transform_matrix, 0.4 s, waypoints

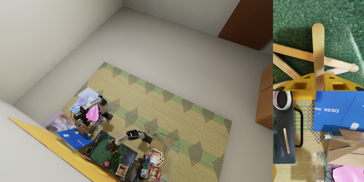R 272 -351 308, 48 1 -88, 0 -100 -1, 94. L 299 65 35, 12 -2 -99, -91 39 -12, 8. Camera 327 378 1814, -42 -24 -87, -49 87 0
right matrix: 0.876 -0.001 0.483 0.272 -0.006 -1.000 0.009 -0.351 0.483 -0.011 -0.876 0.308; gripper: 0.094
left matrix: -0.394 -0.911 0.118 0.299 -0.919 0.395 -0.018 0.065 -0.030 -0.115 -0.993 0.035; gripper: 0.008

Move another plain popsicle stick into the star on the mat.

right matrix: 0.875 -0.001 0.484 0.272 -0.006 -1.000 0.009 -0.351 0.484 -0.011 -0.875 0.308
left matrix: -0.398 -0.910 0.115 0.298 -0.917 0.399 -0.014 0.064 -0.033 -0.111 -0.993 0.028; gripper: 0.000
